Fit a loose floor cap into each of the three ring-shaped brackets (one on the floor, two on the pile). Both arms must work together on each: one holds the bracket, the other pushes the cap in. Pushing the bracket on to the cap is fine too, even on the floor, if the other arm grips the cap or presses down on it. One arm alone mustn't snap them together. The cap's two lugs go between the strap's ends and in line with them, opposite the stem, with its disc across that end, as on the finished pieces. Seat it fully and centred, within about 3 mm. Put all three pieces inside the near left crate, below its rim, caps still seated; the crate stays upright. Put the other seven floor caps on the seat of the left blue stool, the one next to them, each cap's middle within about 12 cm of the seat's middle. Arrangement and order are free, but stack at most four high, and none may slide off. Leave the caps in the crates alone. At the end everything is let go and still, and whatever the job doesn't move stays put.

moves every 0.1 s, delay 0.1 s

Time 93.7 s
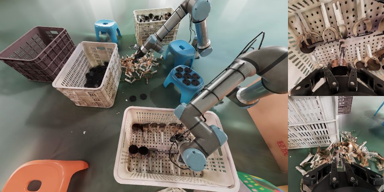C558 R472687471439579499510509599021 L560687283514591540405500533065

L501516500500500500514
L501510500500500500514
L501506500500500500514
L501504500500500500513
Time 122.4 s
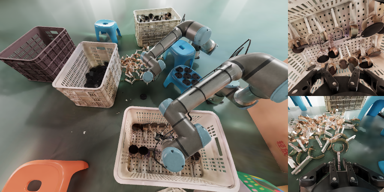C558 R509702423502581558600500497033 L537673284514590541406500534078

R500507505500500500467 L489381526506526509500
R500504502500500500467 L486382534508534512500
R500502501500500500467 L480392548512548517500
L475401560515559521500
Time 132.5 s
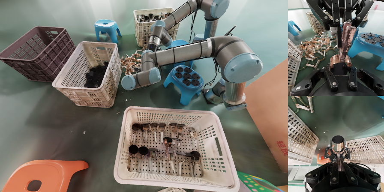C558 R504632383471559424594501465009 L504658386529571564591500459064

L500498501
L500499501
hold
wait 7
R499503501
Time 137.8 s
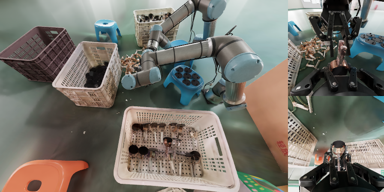C558 R504638385475558422595501470033 L504658387529571565591500459064

R518457555 L495496485
R523446570 L491480472
R527439579 L488466460
R524446570 L489441465
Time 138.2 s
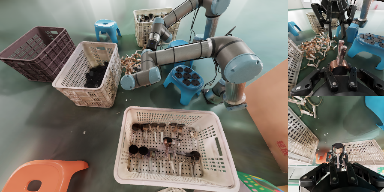C558 R507630396475558422595501470033 L503656384529571565591500459064

R521455559 L492421472
R515469539 L497415473496493493490
R509481524 L502415470493486487490
R505489513 L506429455485471476490
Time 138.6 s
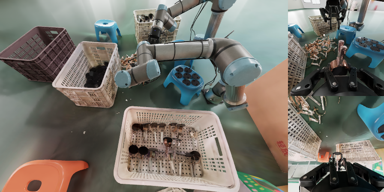C558 R512619411475558422595501470033 L501639376529571564592499461064

R503494506 L510442440479458467490
R502496503 L512460428474447460490
R501497501 L513474420472440456490
R501498500 L514487415471436454490
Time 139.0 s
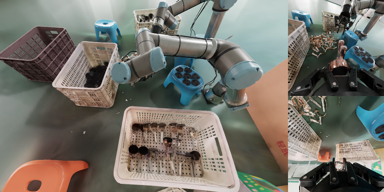C558 R513617414475558422595501470033 L502624364527574562596472492064

L514495413471434454490
L514501412471432455490
L514505412472431455490
L514508412472429457490
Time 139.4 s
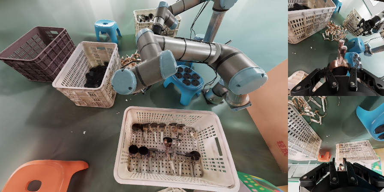C558 R513617414475557422595502470033 L505621343524579557567444549064

L514509412473428458490
L514512412474427459490
L514514412475426460490
L514521412476425461490
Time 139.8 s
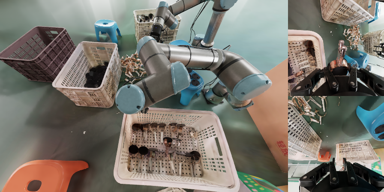C558 R513617414475557422595502470033 L509623323520583551505447585064

L514527412476424463490
L514543414477425465490
L513557415478426467490
L512577428482437472490
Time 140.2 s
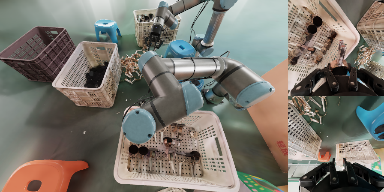C558 R513617413475557422595502470033 L512629302516588545439473574064

L510592440486447477490
L508605459491463485490
L506612474494477490490
L505615486497487495490
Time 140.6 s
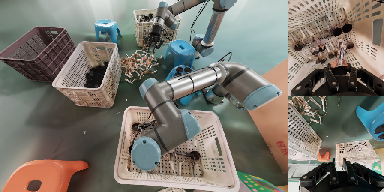C558 R513617413475557422595502470033 L514649287514590541409496540064

L505614493498494497490
L504601497499497499490
L504588498
L503569499
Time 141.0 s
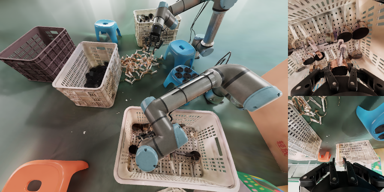C558 R513617413475557422595502470033 L514676285514590540406500533064

L503553499
L503540499
L502532499
L502523499500500499514
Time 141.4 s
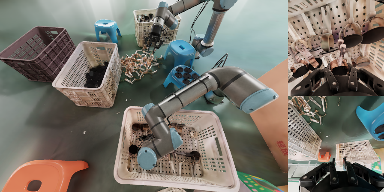C558 R513617413475557422595502470033 L515689285513591540405500533064

L502516499500500499514
L502511499500500499514
L502507499500500499514
L502505500500500499514
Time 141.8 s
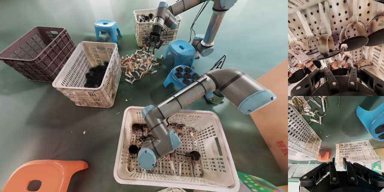C558 R513617413475557422595502470033 L515693284514591540406500533071

L502504500
L502503500
L501502500
hold
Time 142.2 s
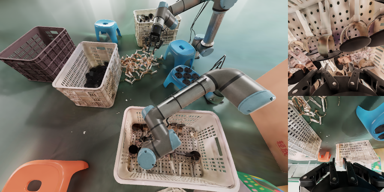C558 R513617413475557422595502470033 L515694284514590540406500533078

hold
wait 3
L500490500
L500482500
L499458499497500502500
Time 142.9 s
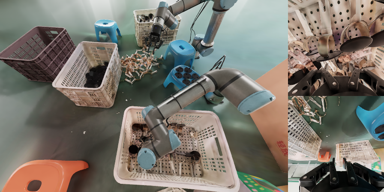C558 R513617413475557422595502470033 L515694284515590540406501533078

L499435499494500503500
L499413499490500504500
L499397499487500505500
L499387499484500506500
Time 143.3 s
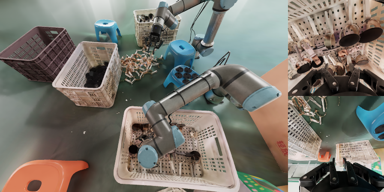C558 R513617413475557422595502470033 L515681284513592537405501533078

L499382499482500507500
L499379499480500508500
L500378499479500508500
L500383499479500508500
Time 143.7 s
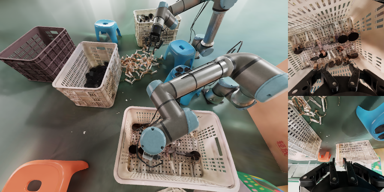C558 R513617413475557422595502470033 L515654283509597523405501533078

L500388499479500508500
L500409500483500506500
L500428500487500505500
L500452500491500504500
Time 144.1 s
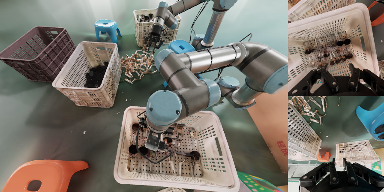C558 R513617413475557422595502470033 L515629283503600506405501532078

L500470501495500502500
L500483501497500502500
L500491501
L500494501
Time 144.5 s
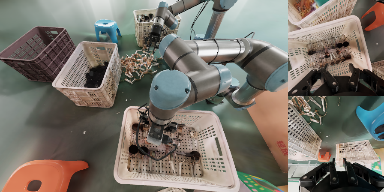C558 R513617413475557422595502470033 L515620283501600501405501532078

L500496501
L500498501
hold
hold
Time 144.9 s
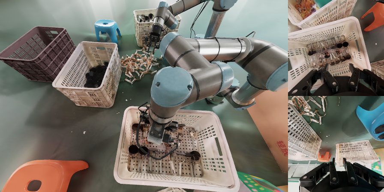C558 R513617413475557422595502470033 L515619283500600500405500532078

hold
hold
hold
hold
